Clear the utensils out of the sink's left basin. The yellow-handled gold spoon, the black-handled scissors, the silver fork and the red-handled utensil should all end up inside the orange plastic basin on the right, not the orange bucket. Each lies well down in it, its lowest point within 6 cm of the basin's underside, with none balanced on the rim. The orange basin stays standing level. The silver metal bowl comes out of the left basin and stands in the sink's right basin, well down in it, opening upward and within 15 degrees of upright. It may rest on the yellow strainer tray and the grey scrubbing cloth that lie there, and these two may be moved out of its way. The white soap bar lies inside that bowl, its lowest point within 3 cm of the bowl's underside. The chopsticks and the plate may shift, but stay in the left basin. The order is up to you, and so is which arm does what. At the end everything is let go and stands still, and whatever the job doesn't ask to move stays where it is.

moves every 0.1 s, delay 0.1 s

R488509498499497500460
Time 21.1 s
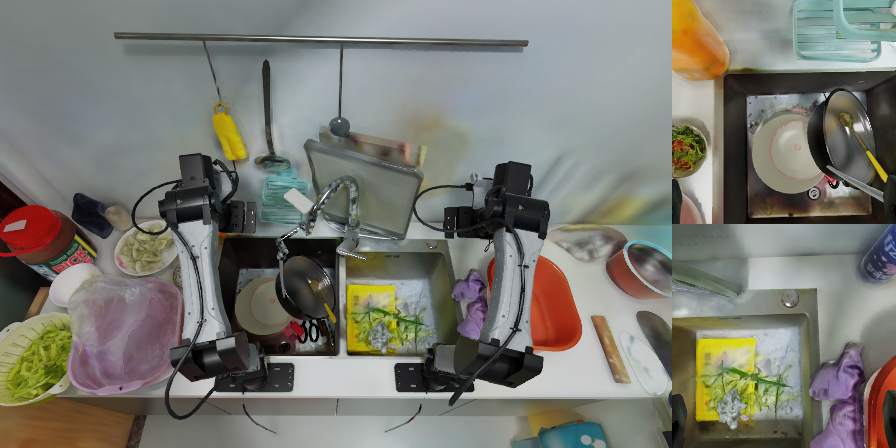C555 R579670365500587550600501498098 L442669365500587550600500500098

R477518497498493501460
R468523495498490501463
R466522494499491501481
R465522493500491501491
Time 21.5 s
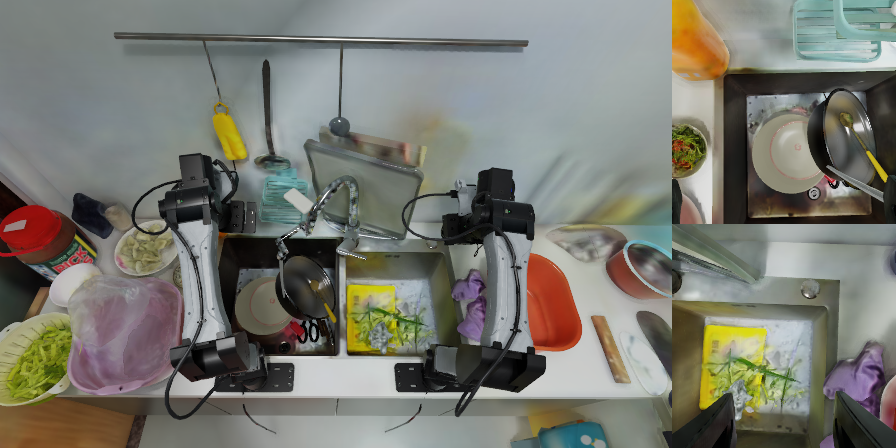C555 R572677364494589546600502508045 L442669365500587550600500500098

R475516495500494501500
R476517494500495501500
R473519495500494501500
R468523493499492501500
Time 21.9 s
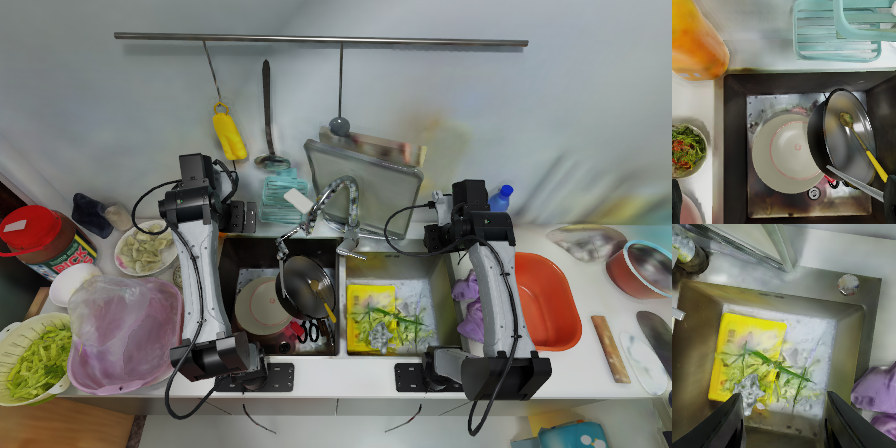C555 R562684362489589544598503519041 L442669365500587550600500500098

R477516495499495501500
R477517495499495501500
R473519495500494501500
R468523492500492501500
